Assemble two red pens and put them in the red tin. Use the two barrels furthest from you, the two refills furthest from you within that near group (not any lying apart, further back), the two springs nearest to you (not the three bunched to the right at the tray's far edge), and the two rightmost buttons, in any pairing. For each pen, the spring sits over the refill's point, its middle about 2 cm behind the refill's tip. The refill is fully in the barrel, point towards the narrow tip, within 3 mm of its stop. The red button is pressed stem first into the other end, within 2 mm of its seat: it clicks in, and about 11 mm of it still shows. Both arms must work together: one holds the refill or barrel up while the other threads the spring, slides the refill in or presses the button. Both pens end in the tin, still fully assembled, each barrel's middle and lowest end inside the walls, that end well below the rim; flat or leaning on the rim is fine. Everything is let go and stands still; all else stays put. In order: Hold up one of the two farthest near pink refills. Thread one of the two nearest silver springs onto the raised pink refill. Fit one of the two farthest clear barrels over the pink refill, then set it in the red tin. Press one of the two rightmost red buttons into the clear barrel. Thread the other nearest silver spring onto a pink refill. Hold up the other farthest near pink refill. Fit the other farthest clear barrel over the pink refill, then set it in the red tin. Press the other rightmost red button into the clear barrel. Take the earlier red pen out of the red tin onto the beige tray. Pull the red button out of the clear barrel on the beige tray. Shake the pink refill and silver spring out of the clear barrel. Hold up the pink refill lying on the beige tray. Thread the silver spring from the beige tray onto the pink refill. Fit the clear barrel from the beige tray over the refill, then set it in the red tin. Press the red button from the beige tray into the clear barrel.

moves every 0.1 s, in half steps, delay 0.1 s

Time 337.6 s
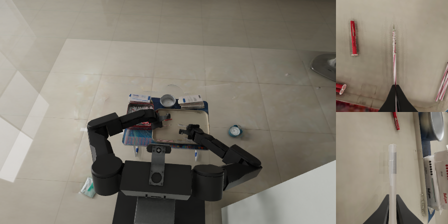C558 R532798406467562571515429569008e608745328 L487796405533594507519501402001e400734374

R462486508502490504500
R463484512502490506500
R469480516504492504500e487510513
R477478520506496504500e489508511
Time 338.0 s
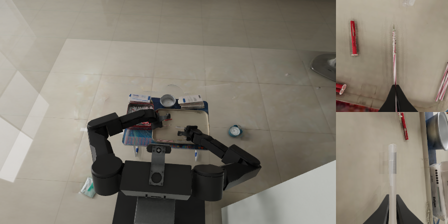C558 R528800403463564567510430571008e607746328 L487796405533594507519501402001e400734374

R481478519504500506500
R485484515
R483484515
R483486513
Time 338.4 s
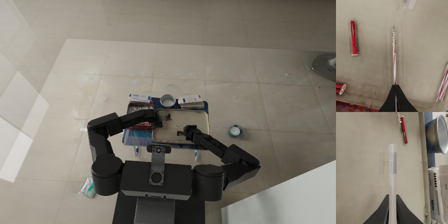C558 R527799404461562568511430570008e607746329 L487796405533594507519501402001e400734374

R489488513
R497490512
R501492510
R498496504
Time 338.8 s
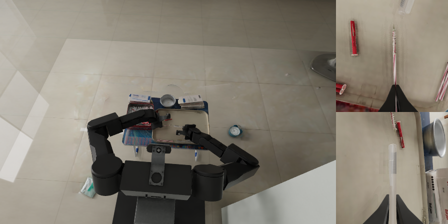C558 R526797406461561569511429569008e606747330 L487796405533594507519501402001e400734374

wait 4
R496500504
R490500507
R490500505
R490500503
